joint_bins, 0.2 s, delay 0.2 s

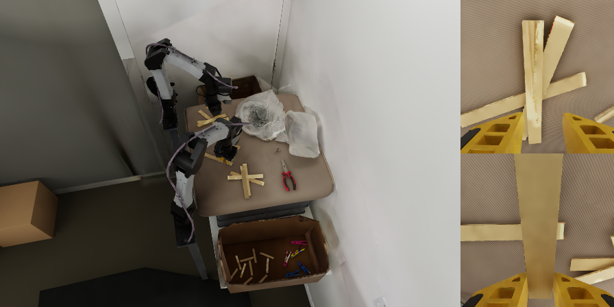R joints 45 108 77 -61 1 -10, 237 -71 57, -1 -1 -100, 82 -57 0, 17. L joints -17 85 52 -54 8 -32, 232 217 60, 1 -14 -99, 26 -96 14, 31. Camera 107 -809 1262, 11 53 -84, 98 -21 0

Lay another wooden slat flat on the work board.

129 127 128 127 128 128 37 128 128 128 128 128 128 85
